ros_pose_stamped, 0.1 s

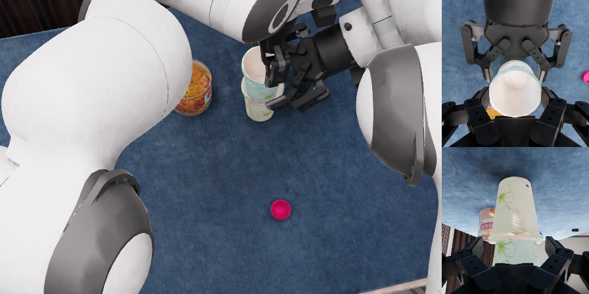R 564 -191 90, 1 87 -50, -100 1 0, 84. L 563 -188 159, 0 0 -100, -100 -4 0, 68. Camera 22 -1 1038, 42 -9 -90, -21 -98 0
right_pose: {position: {x: 0.5643, y: -0.1913, z: 0.0898}, orientation: {x: -0.609, y: 0.614, z: 0.354, w: 0.357}}
right_gripper: {position: 0.0845}
left_pose: {position: {x: 0.5626, y: -0.1875, z: 0.1594}, orientation: {x: -0.721, y: 0.693, z: 0.001, w: 0.001}}
left_gripper: {position: 0.0675}

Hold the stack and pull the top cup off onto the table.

right_pose: {position: {x: 0.5627, y: -0.1914, z: 0.1067}, orientation: {x: -0.609, y: 0.614, z: 0.355, w: 0.355}}
right_gripper: {position: 0.0850}
left_pose: {position: {x: 0.5625, y: -0.1874, z: 0.1594}, orientation: {x: -0.721, y: 0.693, z: 0.002, w: 0.001}}
left_gripper: {position: 0.0676}
